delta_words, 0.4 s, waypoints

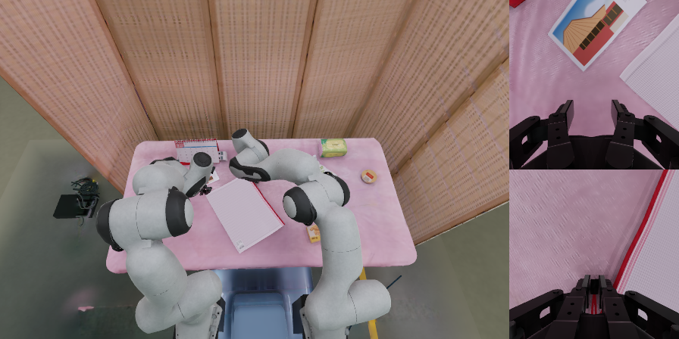R 24 1222 690, 24 96 -14, -55 2 -83, 10. L -267 1168 597, -25 96 10, 91 27 -30, 45. Camera 1256, 1 85 52, 100 -1 0

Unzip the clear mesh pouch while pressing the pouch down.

R right 42 down 2 away 35 ccw 1 tipleft 2 close 10 L left 8 up 5 away 80 tipaway 4 ccw 1 tipleft 13 open 12
